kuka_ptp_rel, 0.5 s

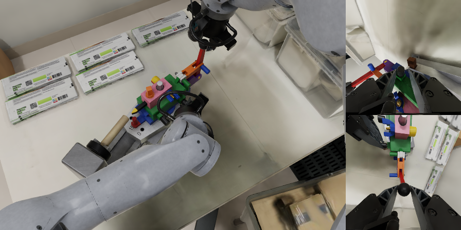R joints 40 -81 -96 -74 72 -19 41, 531 -286 215, 20 2 -98, 95 25 20, 27. L joints 30 -85 2 -90 56 31 -57, 445 -185 111, 65 -36 -67, -20 77 -61, 28. Camera 117 23 809, 41 -21 -89, -47 -89 0

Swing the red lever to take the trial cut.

R: GRIP(0.0)
L: PTP_REL {A1 0.34, A2 -0.47, A3 -0.01, A4 1.31, A5 -0.01, A6 -0.27, A7 0.89}
L: GRIP(23.8)
